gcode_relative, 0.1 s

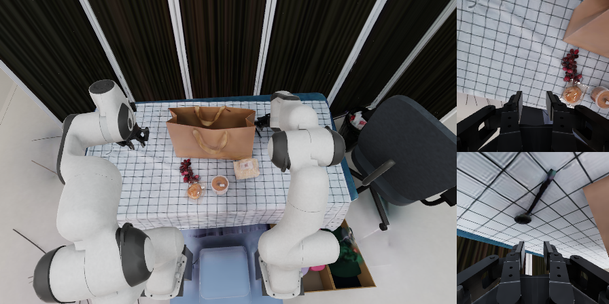R 682 -189 93, 49 56 -67, -75 66 1, 26. L 385 335 350, 0 0 -100, 28 -96 0, 32. Camera -128 -19 1227, 48 -1 -88, 0 -100 0

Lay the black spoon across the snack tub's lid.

T1 G91 G1 X1.7 Y2.0 Z-0.6 A0.1 B-0.2 C-0.2 S26.3
T2 G91 G1 X0.0 Y0.0 Z0.0 A0.0 B0.0 C0.0 S32.0
